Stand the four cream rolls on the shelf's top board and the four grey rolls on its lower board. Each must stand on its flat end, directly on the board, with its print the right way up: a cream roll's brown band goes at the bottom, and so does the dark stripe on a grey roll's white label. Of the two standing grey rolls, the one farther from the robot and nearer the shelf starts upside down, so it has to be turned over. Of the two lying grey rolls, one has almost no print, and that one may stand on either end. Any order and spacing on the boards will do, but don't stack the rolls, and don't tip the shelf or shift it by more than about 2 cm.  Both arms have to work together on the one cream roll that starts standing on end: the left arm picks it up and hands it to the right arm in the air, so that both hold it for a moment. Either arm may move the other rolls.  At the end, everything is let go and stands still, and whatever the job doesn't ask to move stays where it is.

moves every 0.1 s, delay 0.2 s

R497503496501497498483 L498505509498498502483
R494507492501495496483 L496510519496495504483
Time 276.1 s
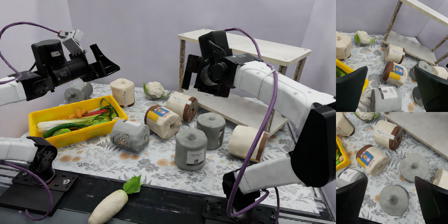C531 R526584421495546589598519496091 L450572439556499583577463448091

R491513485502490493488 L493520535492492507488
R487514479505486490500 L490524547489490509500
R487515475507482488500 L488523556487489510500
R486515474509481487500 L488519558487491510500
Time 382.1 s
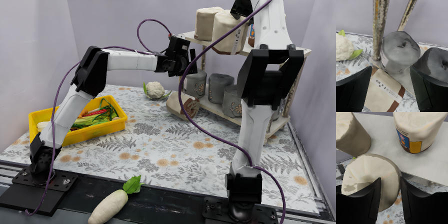C531 R562535448529544585587526457034 L520596494523526594596480482074

R512482529515503506490 L507511475510504521500
R508485527513501505490 L505511479511504524500
R506487525512500504490 L503511483512504525500
R506490524511500504490 L503508486512503526500
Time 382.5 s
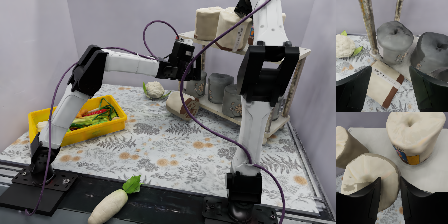C531 R566535454533540586583532453034 L523597484524523594597496476074

R505491524511499504490 L503508487512503526500
R505493521510499504490 L504509488512503527500
R505494519509499503490 L505516488511504528500
R505496519508499503490 L506521489510504530500
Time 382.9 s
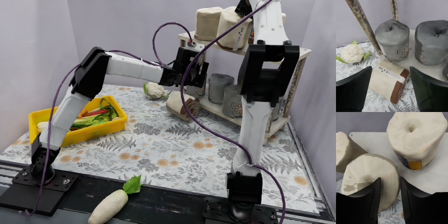C531 R567535457533537586582533454034 L525596479525517596594521472074

R506498521507499503490 L506526490510503531500
R506498520507499503490 L507529491510503531500
R506498519506499503490 L509534491509503532500
R505498518506499503490 L509538492509503533500
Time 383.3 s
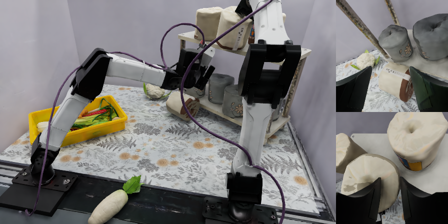C531 R568535457533536587582534455034 L526592474526510596585544472074

R504498518505499503490 L509539492509503534500
R504498518505499503490 L509537494509503534500
R504498517505499503490 L509536494509503534500
R504498517505500503490 L509536495508503533500
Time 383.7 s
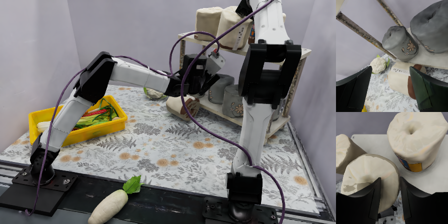C531 R568535458533535588582535455034 L528593471527506596570567476074

R503498516505500502490 L509535495508503533500
R502498514504500501490 L509535497508503533500
R500500506 L508535498509503533500
R498500499 L507538500508502531500
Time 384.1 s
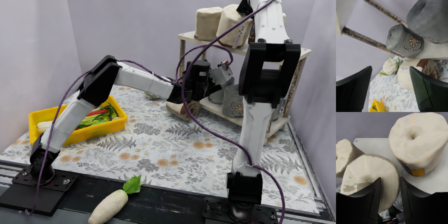C531 R569534461532532589581539457034 L530595469528505596549585481074

R497500495 L505540501507502529500
R497500495 L502544503505502524500
R497499495 L500547504503502520500
R498499495 L501544504501501515500
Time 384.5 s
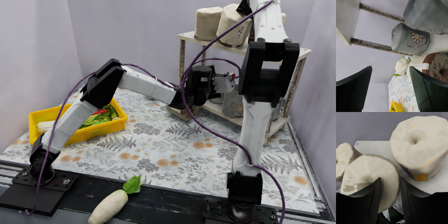C531 R570535463532531589581539457034 L530596468529503596527596489074

R498499495 L502540504500501511500
R498499495 L502536504499501508500
R498499495 L502534504498501506500
R499499495 L502535503498501506500
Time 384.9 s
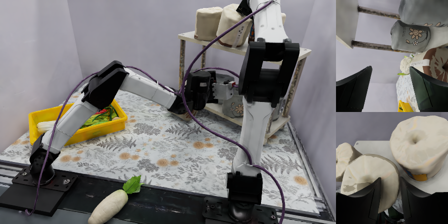C531 R570535463532531589581539457034 L530599469529503596517598492074

R499499495 L502536503497500506500
R499499495 L502534503497500506500
R499499496 L501525502498500505500
R499499496 L500512501
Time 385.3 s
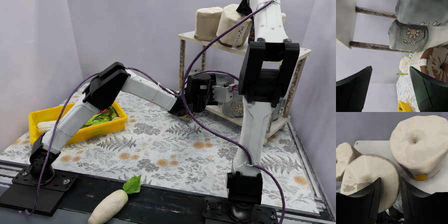C531 R570535463532531589581539457034 L530603469529504596515599492074

R499499497
R499499498 L501494500
L501494500
L501495500
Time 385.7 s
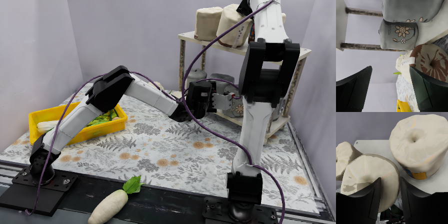C531 R570535462532532589581539457034 L530609469529506596510599490074

L501495500
L501495500
L501495500
L501494500
L501494500
L501494500
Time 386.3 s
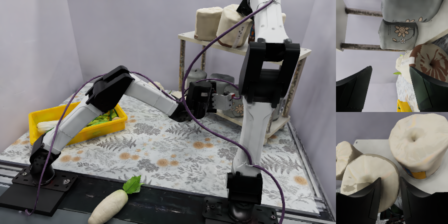C531 R570535462532532589581539456034 L530609469529507596510599490074

L501494500
L500494500
L500495500
L500496500
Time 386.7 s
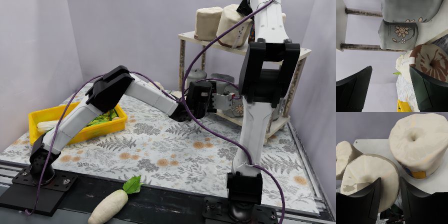C531 R570535462532532589581539456034 L530609469529507595510599490074

L500496500
R500498501501500500529 L501506501500501498500
R500498501501500500529 L502517502
R500498501501500500527 L504530503
R501496501 L505543505500502498500
R501495501 L505555506
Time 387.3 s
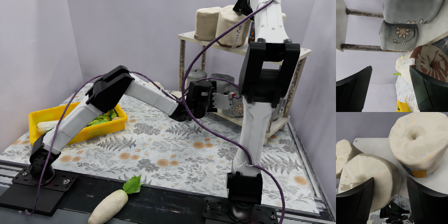C531 R569535462531533589581539457061 L531608469530506595512599490074

R501495501 L505560507
R500491501503501498500 L498547511
R500488500505501497500 L493530514
R500485499506501496500 L488514517
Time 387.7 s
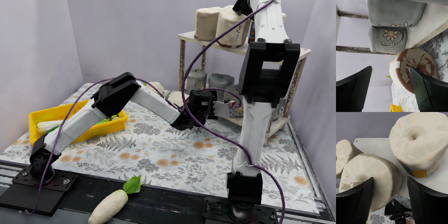C531 R569535462531533589581539457062 L533620469532506595512599490074

R500484498507501495500 L485511518
R498485495506501495500 L486513517
R497487494506501494500 L487513515
R493488491504500495500 L491510514
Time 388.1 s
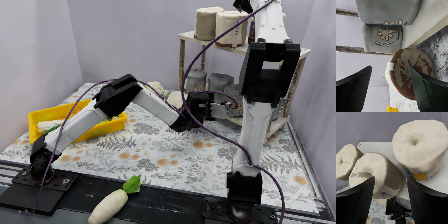C531 R569531462532528590582540459062 L531622473531506595513599490074

R490489488501500496500 L492510514
R486490482500501497500 L491510513
R483491477499501497500 L490510513
R479495468498501498500 L490510511501500501460
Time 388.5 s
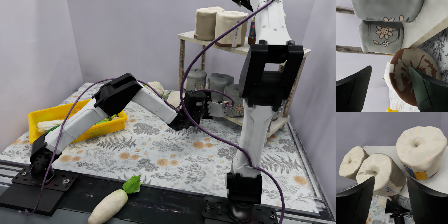C531 R567526459533522592583541461062 L529623477532506595513599490074

R478497461498502498500 L490510510501500501460
R482502463497502499500 L491509509501499501460
R486510471496503499500 L493507506501500501464
R495516486494503500500 L494508504501500501468
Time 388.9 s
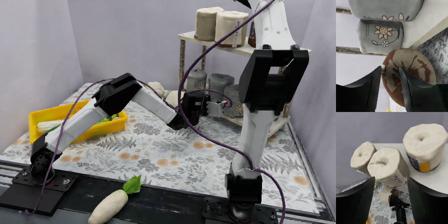C531 R559521449531519593584540464062 L528623479532506595513599489034

R499522499493503500500 L493509504501499502487
R501523507492503500500 L493508504
R501522508493502500500 L493508504500498503500
R500520507494502500500 L492502501500498503500
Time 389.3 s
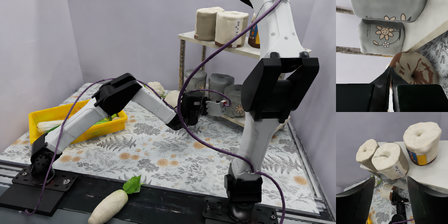C531 R557518442532517593584540464062 L528623479533504594515598490000

R499520508494501500500 L491495499499499503500
R499517507495501500500 L490484494
R500510504497501500500 L488474492499499502500
R500505503 L488460491
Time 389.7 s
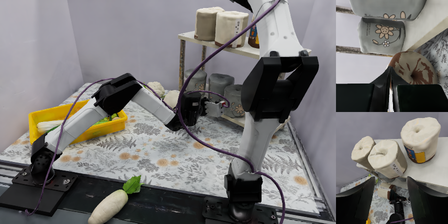C531 R557522443533520592584539461062 L527624479534504594513599491000

R500503503 L490448489
R500503502 L491446489
R500502501 L493450488
L496467490
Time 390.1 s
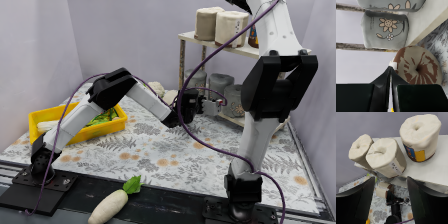C531 R557524444534522591583538460062 L523619478533506594511599490000

L499482491
L500491492
L501494492
L502492492
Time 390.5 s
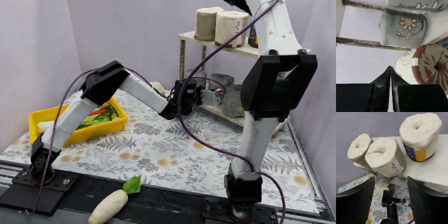C531 R557524444534522591583538460062 L522610477532504595514599491000

L501489494
L501488495
L502490495
L503495496
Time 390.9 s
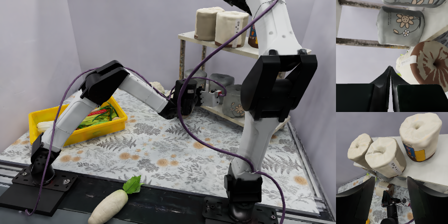C531 R557524444534522591583538460062 L521610477532506595511599490000

L503500497
L501503499
L500503501
L500503502
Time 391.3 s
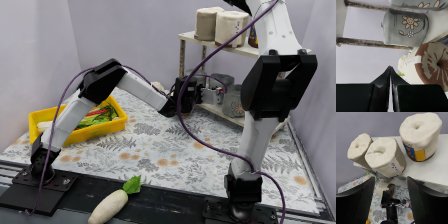C531 R557524444534523591583538460062 L522607476532505595512599491000

L500503501
L500503501
L500503501
L500503501
L500503501
L500503501
L502497500499500500540
L504491500499500501540
L508493496499498501540
L513494493499496500536
L512499493499496499532
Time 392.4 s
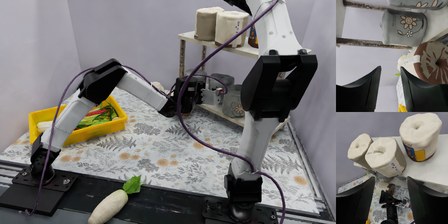C531 R557524444534522591583538460062 L522608476532506595511599490040

L509512493499498501518
L505523496498499504500
L502526499498499505500
L502522500498499504500
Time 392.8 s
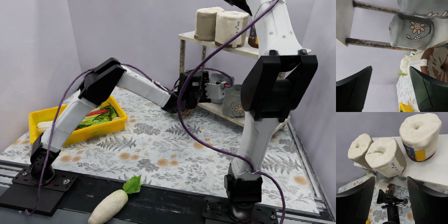C531 R557524444534522591583538460062 L524602474530504595516598491074

L502518500498499503500
L502517500499500503500
L503517500499500503500
L503515500499500503500
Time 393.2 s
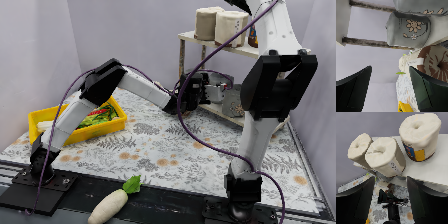C531 R557524444534522591583538460062 L524604474529505596515599491074

L502510500
L501502499
L501495499
L501494499
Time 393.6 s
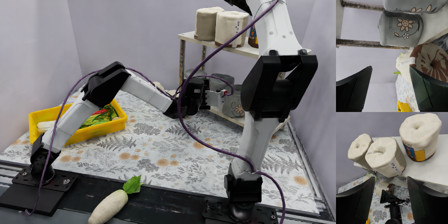C531 R557524444534522591583538460062 L524609474529507596511599489074

L501494499
L501494499
L501495500
L500495500
L500495501
L500496500
L500496500
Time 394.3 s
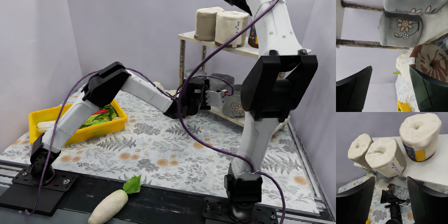C531 R557524444534522591583538460062 L525609474529507596511599489074

L500497500
L499497500
L499497500
L501507501
L502518502
L504530504
L506544505
L506552506
L504552506499501501500
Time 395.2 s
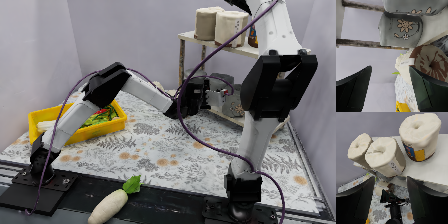C531 R557524444534522591583538460062 L525610474529506596513599490074

L499535509
L495518512
L492507515501501497500
L489507518
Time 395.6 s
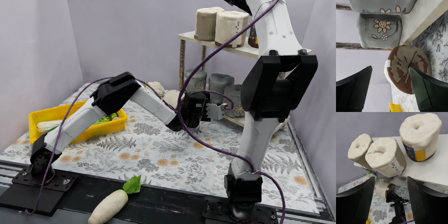C531 R557524444534522591583538460062 L526624474529508595510599489074

L486510520
L485512520
L487512518
L490510516
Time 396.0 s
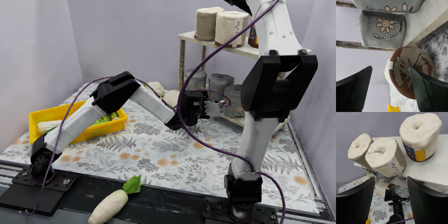C531 R557524444534522591583538460062 L525623478528506596513599490074

L491509514
L490509514
L491509511499501502460
L492509508499501502460
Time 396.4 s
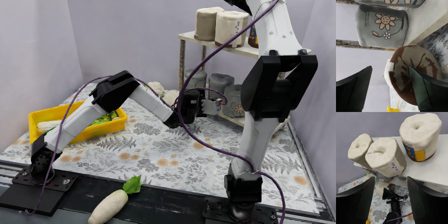C531 R557524444534522591583538460062 L523623482528506596514599490074

L493508506500501502460
L495507505500501502463
L495507505500501502466
L495507505500501501469
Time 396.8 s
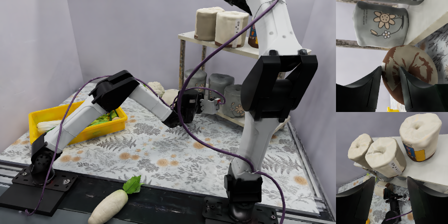C531 R557524444534522591583538460062 L522624483528506596513599490034

L495507505500501501469
L495506505499501501469
L494496503
L493486501
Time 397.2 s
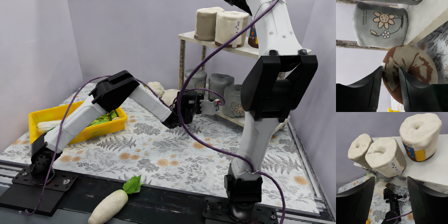C531 R557524444534522591583538460062 L522624483529506595513599490032

L491472498
L490458496
L490448494500497499490
L494439492501498497490
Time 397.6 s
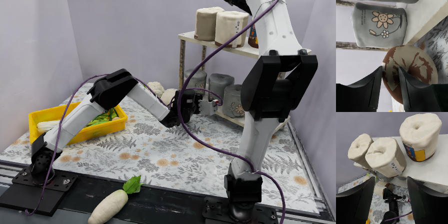C531 R557524444534522591583538460062 L521624484532507594510599489032

L497444492502498495490
L498456493502498495490
L500470493502498496490
L500478494502498497490
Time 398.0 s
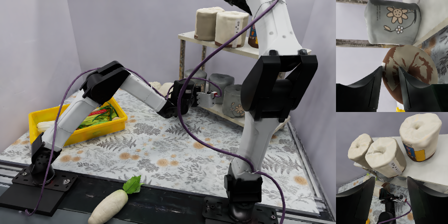C531 R557524444534522591583538460062 L518615483531510595509599487032

L500479494502498497490
L500478495502498497490
L500478497503499496490
L501480497503499496490
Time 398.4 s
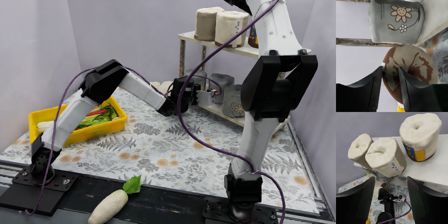C531 R557524444534522591583538460062 L517614483530510595508599486032

L503486497502500497490
L504493497
L505497498
L504498500
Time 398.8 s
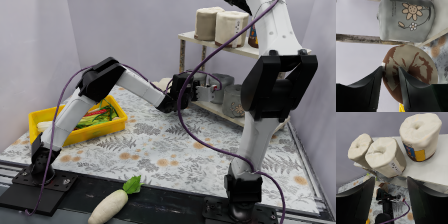C531 R557524444534522591583538460062 L516609483528508596511599488032

L502498501
L501499502
L501501502
L501502501
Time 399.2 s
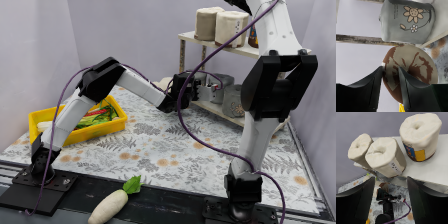C531 R557524444534522591583538460062 L517608482529508595512599489032

L501502501
L500504501
L500504501
L500504501
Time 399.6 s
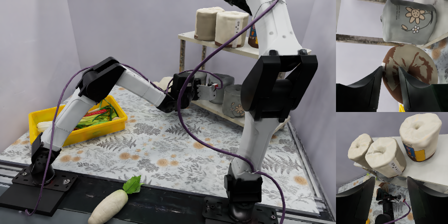C531 R557524444534522591583538460062 L517607482529507595513599489032

L500504501
R498508499500499504512 L498497498497501499490
R496517497500498507512 L497489495495501497490
R494529493500498512508 L493482491492502493490
R493531489502498516500 L490474488489503489490
